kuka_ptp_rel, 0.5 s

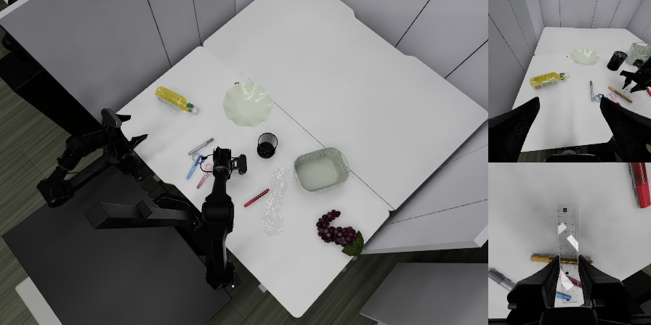R joints 50 125 -84 2 58 85, 262 -4 52, -2 -3 -100, -62 -79 3, 29. L joints -3 -2 -27 1 64 -2, 100 308 250, 85 -2 -53, 0 -100 3, 100. Camera 77 -315 1392, 20 21 -96, 75 -66 1

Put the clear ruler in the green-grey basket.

R: PTP_REL {A1 0.05, A2 -0.03, A3 -0.03, A4 0.00, A5 0.03, A6 0.05}
R: GRIP(17.9)
